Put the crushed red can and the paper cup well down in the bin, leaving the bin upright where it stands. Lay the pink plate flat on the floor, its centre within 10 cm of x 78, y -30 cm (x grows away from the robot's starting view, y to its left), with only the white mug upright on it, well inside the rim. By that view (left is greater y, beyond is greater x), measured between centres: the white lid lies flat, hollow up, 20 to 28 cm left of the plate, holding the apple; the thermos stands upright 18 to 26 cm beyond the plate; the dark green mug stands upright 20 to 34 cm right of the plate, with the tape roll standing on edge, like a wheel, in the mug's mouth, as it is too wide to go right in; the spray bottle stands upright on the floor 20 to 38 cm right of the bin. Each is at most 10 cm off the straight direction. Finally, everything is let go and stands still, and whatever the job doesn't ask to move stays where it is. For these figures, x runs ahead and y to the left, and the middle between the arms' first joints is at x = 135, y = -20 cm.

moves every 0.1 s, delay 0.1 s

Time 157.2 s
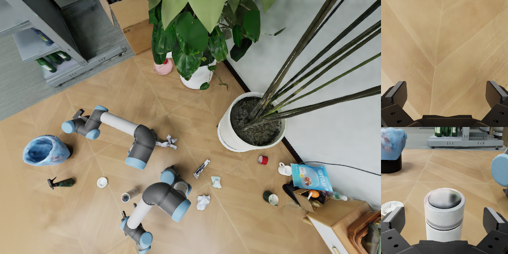C577 R383798167445525580582500557085 L319783342508586550576462553085

L568517569507529508500
L562515555506525507500
L552513542505520505500
L538510528504515503500
L525508517503509502500
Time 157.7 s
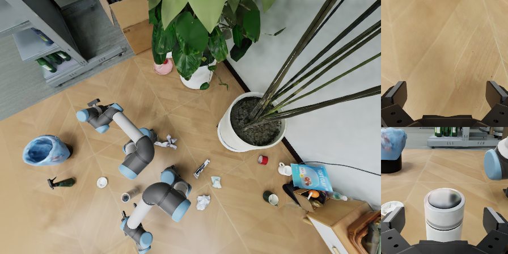C577 R383798167445525580582500557085 L339787363516584553591467524085

L514506509501505501500
L508504504
L504504502
L502503501
L501503500
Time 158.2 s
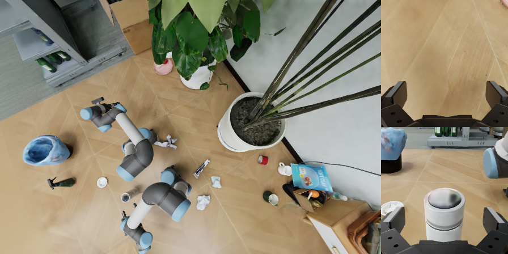C577 R383798167445525580582500557085 L343788365517583553593468519085

L501503500
L501503499
L501503499
L501503499
L500503499
L500504499
L500503500
L500503500
L500503500
L500503500
L500503500
L500503500
L500502500
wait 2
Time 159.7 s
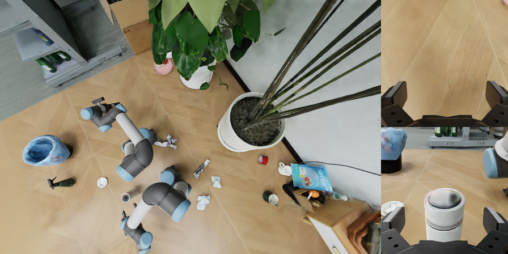C577 R383798167445525580582500557085 L343789365517583553593468520085

hold
L499499504
L495497516500502501500
L491495535499505503500
L487493561499507505500
L485492590499510507500
L488494619499513509500
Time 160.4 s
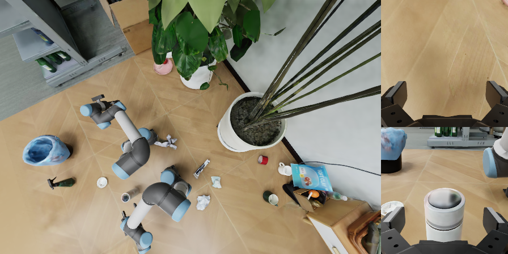C577 R383798167445525580582500557085 L341788375518584551594470516085

L492496601499510507500
L502501622500512508500
L516509643501513509500
L517508618501511508500
L534517641502512509500
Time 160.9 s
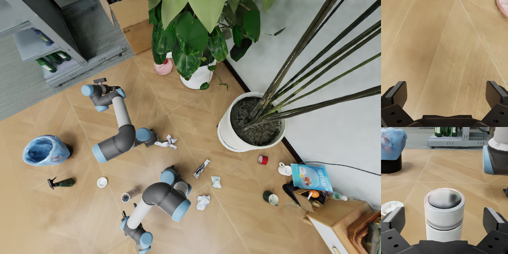C577 R383798167445525580582500557085 L341789411517586548598479504085

L530514606502509507500
L550524630503511508500
L542519599502508506500
L566531623503510507500
L555525594503508505500
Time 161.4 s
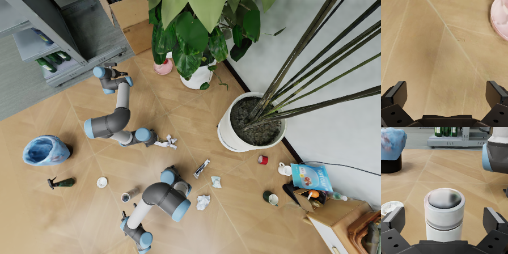C577 R383798167445525580582500557085 L352796446515587547599486494085

L581538615504510506500
L566530587504508505500
L592542603505509506500
L573533577504507504500
L598545588505509505500
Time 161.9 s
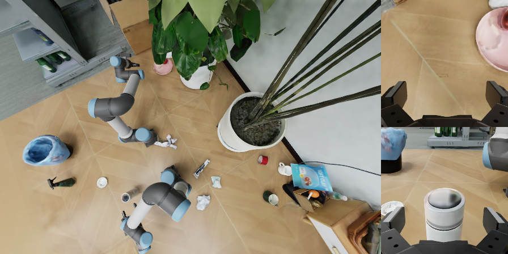C577 R383798167445525580582500557085 L375807476514586549598492484085

L577535565504507503500
L598545571505508504500
L610552569506508503500
L591542554505506503500
L594545549505506502500
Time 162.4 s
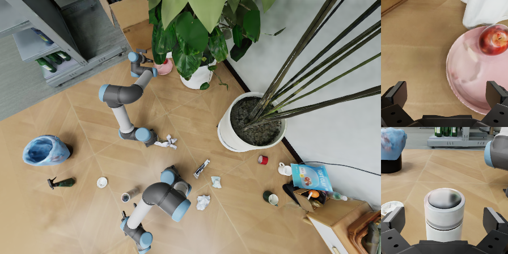C577 R383798167445525580582500557085 L403820497515584552597497476085

L585540540505506502500
L570533531504505501500
L550523521503504501500
L531513513
L517506507
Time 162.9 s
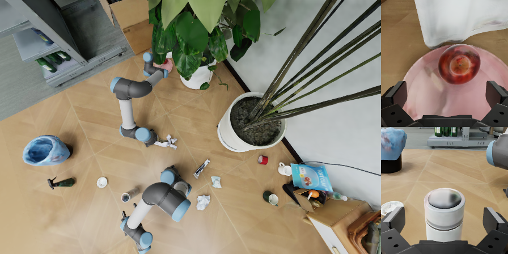C577 R383798167445525580582500557085 L424831506517582554596500471085

L508502504
L504500503
L502499503
L501499502
L501498502
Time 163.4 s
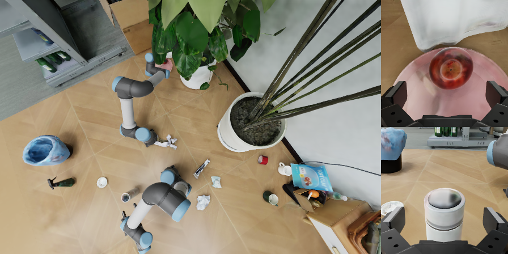C577 R383798167445525580582500557085 L426832507517582554596500470085

L500498502
L500498502
L500498502
L500498502
L500498502
L500498502
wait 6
L502506502
L504511504
L506516506
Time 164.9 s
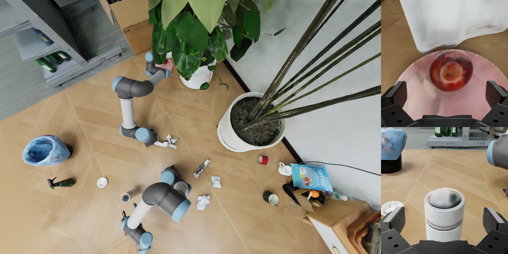C577 R383798167445525580582500557085 L426832507517582555596500470085

L508518508
L509520509
L509519509
L508518510
L507517510
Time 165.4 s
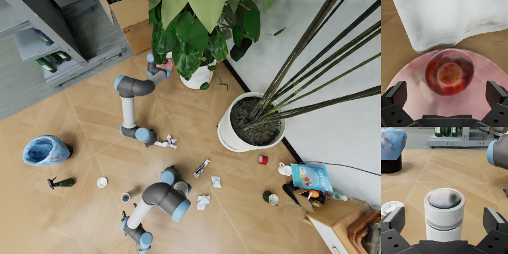C577 R383798167445525580582500557085 L428838510517582554596500470085

L506515510
L506514509
L505512509
L505511508
L505510508
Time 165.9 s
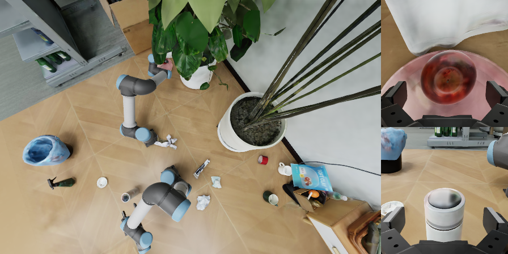C577 R383798167445525580582500557085 L429842513517582554596500470085

L504509507
L504508506
L504507506
L504506505
L503506505
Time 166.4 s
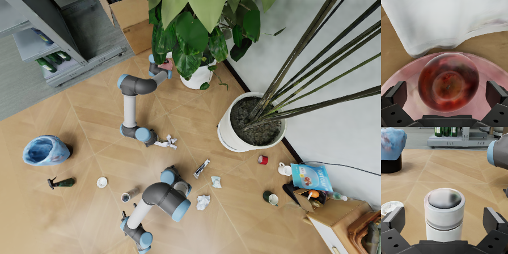C577 R383798167445525580582500557085 L429845514517582554596500470085

L503505504
L503505504
L503504503
L503504503
L503503503
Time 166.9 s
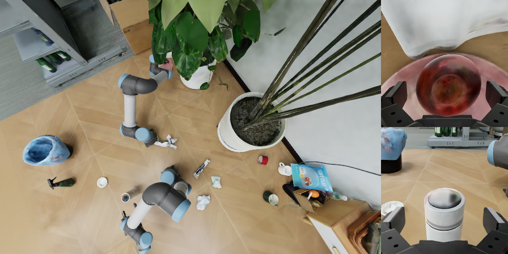C577 R383798167445525580582500557085 L430847515517582554596500470085

L503503503
L503503503
L503503503
L503503502
L503503502
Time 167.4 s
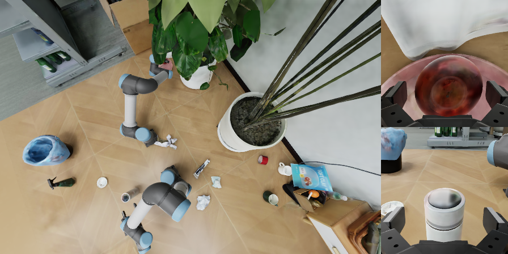C577 R383798167445525580582500557085 L430848516517582554596500470085

L503502502
L503502503
L503502503
L502502502
L502501502
